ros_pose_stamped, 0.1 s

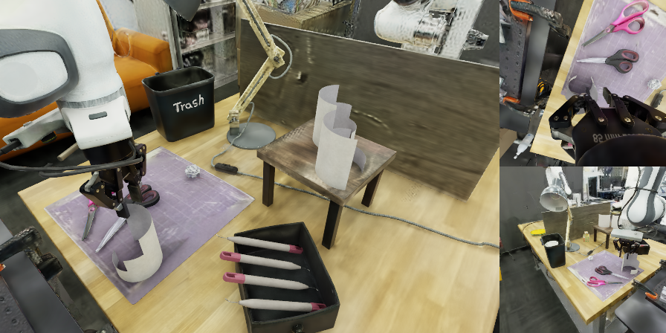R 347 37 106, 0 -1 -100, 92 39 -1, 36. Camera 190 -381 486, 61 51 -61, 64 -77 -1
pose: {position: {x: 0.3473, y: 0.0373, z: 0.1059}, orientation: {x: -0.553, y: -0.833, z: 0.003, w: 0.001}}
gripper: {position: 0.0364}

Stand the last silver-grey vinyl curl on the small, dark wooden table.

pose: {position: {x: 0.3519, y: 0.0341, z: 0.0892}, orientation: {x: -0.550, y: -0.835, z: 0.003, w: -0.001}}
gripper: {position: 0.0362}
